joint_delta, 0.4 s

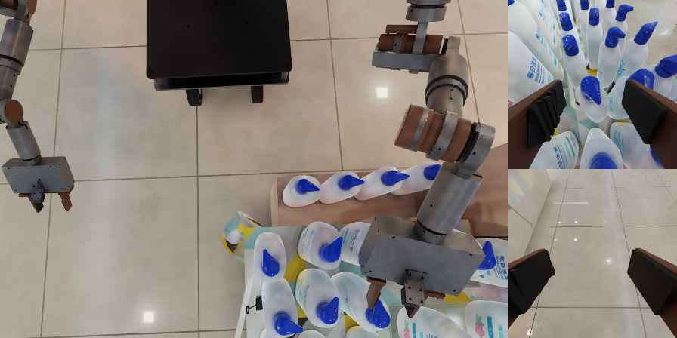R joints -101 78 114 -98 25 47 -11, 659 -473 -94, 72 -1 -69, -1 -100 0, 72. L joints -137 -82 109 -84 -10 78 -17, 889 297 277, 74 -21 -64, -27 -96 0, 55. Torso joints 271. Base. Camera 770 81 861, -19 1 -98, 6 100 0

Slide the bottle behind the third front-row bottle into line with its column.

L499501499506500496499501 B500500500
